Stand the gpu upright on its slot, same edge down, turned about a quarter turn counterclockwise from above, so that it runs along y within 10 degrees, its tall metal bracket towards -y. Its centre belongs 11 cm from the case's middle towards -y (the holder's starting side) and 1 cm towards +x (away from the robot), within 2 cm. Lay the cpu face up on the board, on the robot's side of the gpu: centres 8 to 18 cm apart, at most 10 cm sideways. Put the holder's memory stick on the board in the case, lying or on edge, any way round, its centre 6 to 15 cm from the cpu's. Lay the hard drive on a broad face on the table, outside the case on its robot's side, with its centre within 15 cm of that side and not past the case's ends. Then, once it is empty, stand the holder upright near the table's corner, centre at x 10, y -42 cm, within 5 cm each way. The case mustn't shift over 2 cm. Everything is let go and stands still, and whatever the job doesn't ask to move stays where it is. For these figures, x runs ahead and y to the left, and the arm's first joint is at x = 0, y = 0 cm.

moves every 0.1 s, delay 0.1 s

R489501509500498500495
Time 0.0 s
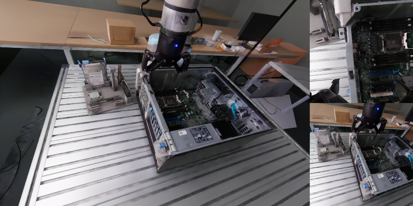C548 R519568337502600505598497520090

R478502518499495500495
R462503531499492500486
R456503537498491501491
R450503542498490501483
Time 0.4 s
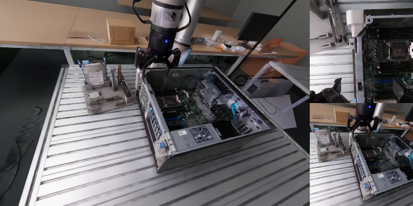C548 R511569345502600504596497527080

R449503543498489501491
R448504543498489500483
R449506543498489500491
R455517539498491500483
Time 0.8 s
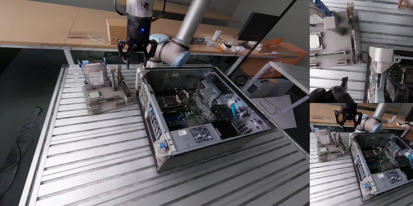C548 R492570360501600501592499539062

R461528535499493501491
R476535524499496501488
R487533516
R496521506
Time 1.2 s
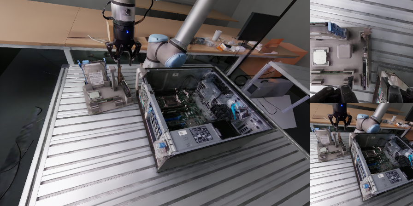C548 R480580372500600500588500547047

R498509502
hold
hold
hold
R500483499500500500460
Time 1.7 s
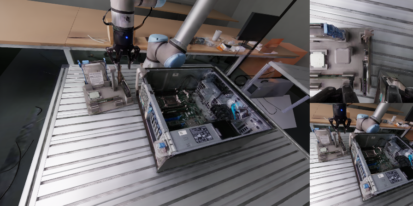C548 R479584373500600500588500547045

R500467499500500500460
R500443499500500500460
R500435499500500500475
R498426499500500500491
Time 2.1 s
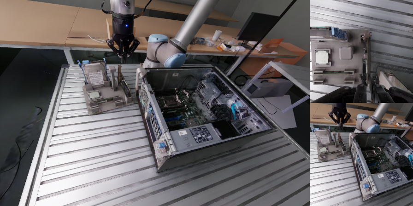C548 R479571372500600500588500547006

R497427499
R500426496500497500500
R505428493500494500500
R528449481501482500500
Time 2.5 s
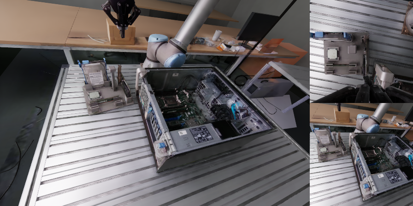C548 R479544372500600500587500548001

R547469472501473500500
R562492465502465499500
R562497464502464499500
R564503464502464499500
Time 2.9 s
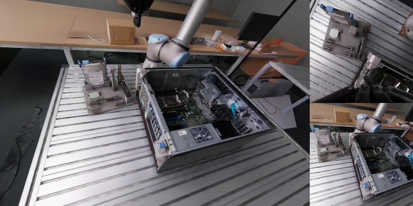C548 R495534362500600501567499574001

R564503464501464500500
R564503464501465500500
R564503464501464500500
R564503463502464500500
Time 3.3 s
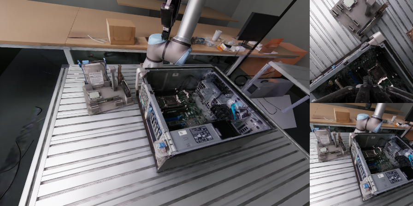C548 R518535348500600503528497596001

R564503463502464500500
R558515465502467500500
R553527468501469499500
R530551480501480499500
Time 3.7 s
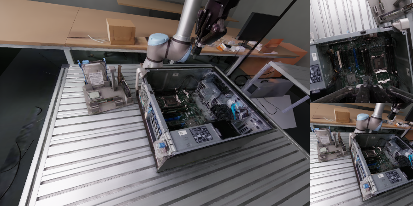C548 R540538335498600505485495599001

R511564489500490500500
R494573498
R492571498
R492559500
